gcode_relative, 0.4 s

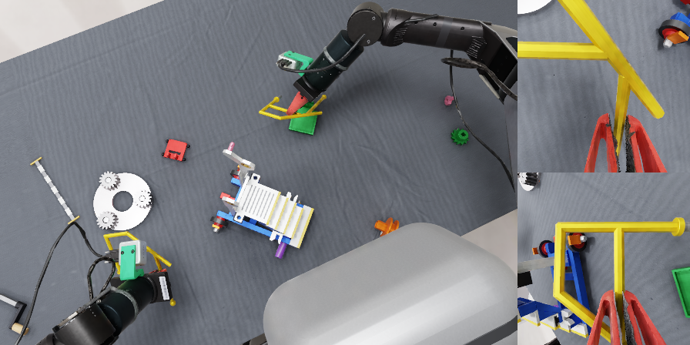R 482 -146 129, -11 64 -76, 37 -68 -63, 7. L 289 251 130, 23 -32 -92, -33 -91 24, 7. Camera 217 68 923, 21 -10 -97, -44 -90 0

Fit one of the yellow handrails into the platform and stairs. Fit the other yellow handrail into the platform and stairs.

T1 G91 G1 X-16.9 Y12.9 Z11.1 A3.9 B3.1 C1.7 S0.0
T2 G91 G1 X-3.5 Y-17.0 Z5.8 A-2.1 B-3.9 C-2.7 S0.0
